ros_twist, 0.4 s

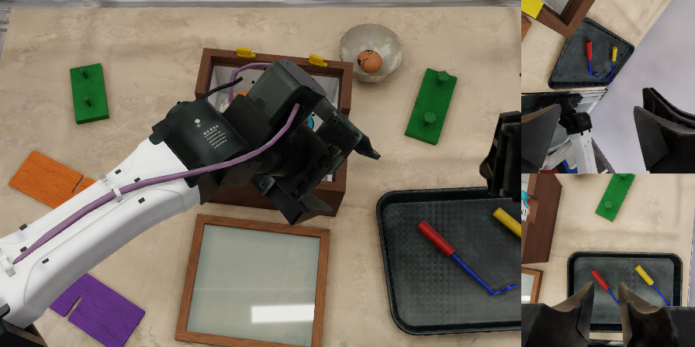R 275 -311 242, 70 4 -71, 7 -100 0, 29. L 259 -104 243, 27 -57 -78, 54 -58 61, 90. Camera 0 2 855, 40 0 -92, -1 -100 0

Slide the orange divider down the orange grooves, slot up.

right_twist: {linear: {x: 0.000, y: 0.000, z: 0.000}, angular: {x: 0.00, y: 0.00, z: 0.00}}
right_gripper: {position: 0.030}
left_twist: {linear: {x: 0.012, y: 0.084, z: 0.011}, angular: {x: 0.14, y: 0.04, z: 0.11}}
left_gripper: {position: 0.090}
